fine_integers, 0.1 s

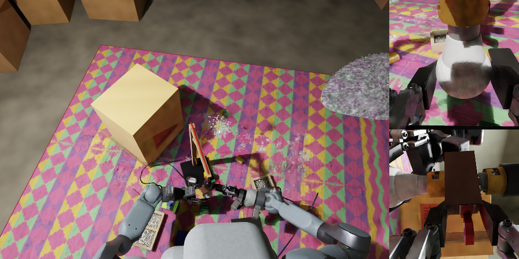R 380 -28 276, 33 95 0, 0 0 100, 36. L 367 -12 182, 6 -95 -32, -100 -6 -1, 52. Camera 42 43 1476, 48 0 -88, -3 -100 -2
37968,-2795,27604,3409,20425,20409,3600,36734,-1220,18231,14907,-14136,10824,5170

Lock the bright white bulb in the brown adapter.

37960,-2777,27602,3401,20412,20434,0,36664,-1107,18236,14959,-14162,10751,1052
